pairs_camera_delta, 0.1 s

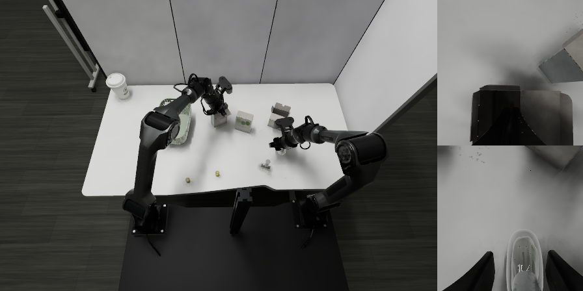R 274 -7 1009, -7 13 99, 98 -19 9, 43. L 14 -163 1034, 36 26 89, 51 74 -43, 0. Camera 934, -1 -48 -88

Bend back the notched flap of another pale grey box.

R: position x=+3 y=+3 z=+3 rotation rx=-0.6 ry=+0.4 rz=+0.1 grip=-1 | L: position x=+0 y=-4 z=+1 rotation rx=+0.6 ry=+0.0 rz=-0.1 grip=+15
